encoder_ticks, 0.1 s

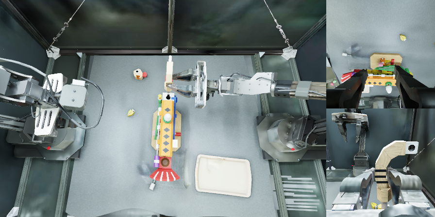R joints -26 -3 40 147 43 25, 128 7 281, 5 100 1, 100 -5 2, 20. L joints 0 -39 18 0 92 -1, 3 273 315, -1 -30 -95, 100 0 -1, 39. Camera -146 29 828, 32 1 -95, 1 -100 0
1750,2016,2505,3723,2540,2334,20,2043,1609,2256,2048,3095,2034,39

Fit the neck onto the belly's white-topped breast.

1755,2040,2523,3744,2563,2312,0,2043,1609,2256,2048,3095,2034,40
